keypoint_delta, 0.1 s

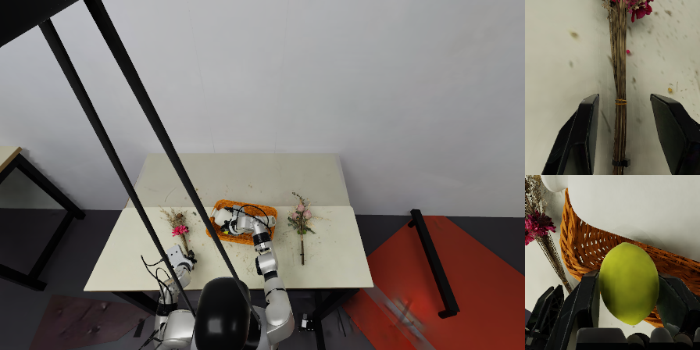R -131 911 459, -53 81 24, 84 53 6, 36. L -294 968 379, -19 61 77, 88 -25 41, 36. Camera 1014, 2 76 64, 100 -2 0

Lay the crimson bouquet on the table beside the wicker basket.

R499523500516510502489492500 L493518524501497502493498498
